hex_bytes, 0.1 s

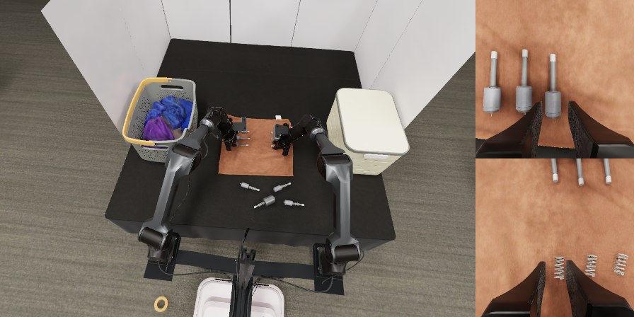R 184 999 688, -50 86 11, 11 -6 99, 21. L -11 986 698, 30 95 8, -2 9 -100, 29. Camera 1031, 0 85 52, 100 0 0

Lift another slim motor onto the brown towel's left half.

8287CA7837987C6781B4486D92A7D07BA7FB865A4F
